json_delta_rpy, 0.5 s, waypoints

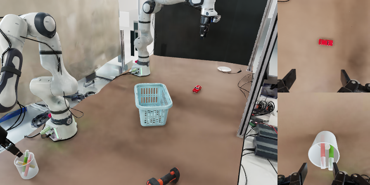R 71 -849 163, 10 29 -95, -99 10 -8, 55. L 566 463 458, 2 -1 -100, -3 -100 1, 88. Camera 882 -1126 857, -43 75 -50, 87 49 0

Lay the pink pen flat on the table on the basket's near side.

{"right": {"position": {"x": 0.7, "y": 16.7, "z": -45.2}, "rotation": {"roll": 0.7, "pitch": -1.0, "yaw": 0.6}, "grip": 0.25}}
